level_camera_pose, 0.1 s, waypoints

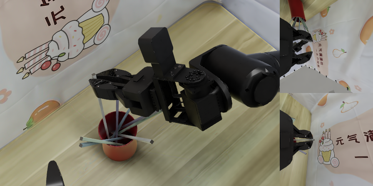R -92 711 402, -76 49 44, 59 21 78, 7. L -145 654 199, -19 -21 96, 14 -97 -18, 43. Camera 949, 0 89 47, 100 0 0
R477678351424549544559521578007 L464664300481479596514403482043

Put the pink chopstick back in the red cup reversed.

R477681350424549543559522578000 L463664299481480596514403482044
